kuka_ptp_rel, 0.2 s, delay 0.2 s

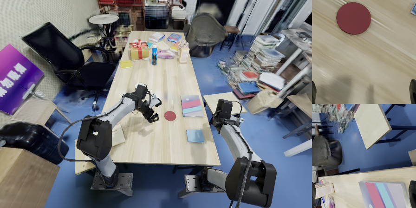R joints -10 70 47 -13 23 97, 348 -375 183, 66 -51 -55, -53 20 -82, 98. L joints -21 97 76 -43 24 30, 351 43 142, 23 -53 -82, -84 -53 10, 98. Camera -113 34 802, 64 -1 -77, 2 -100 3

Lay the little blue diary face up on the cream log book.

R: PTP_REL {A1 -4.60, A2 -1.60, A3 0.93, A4 -2.23, A5 -1.36, A6 -0.88}
R: GRIP(98.1)
L: PTP_REL {A1 -3.78, A2 2.06, A3 2.07, A4 0.05, A5 -1.54, A6 -0.67}
L: GRIP(98.0)
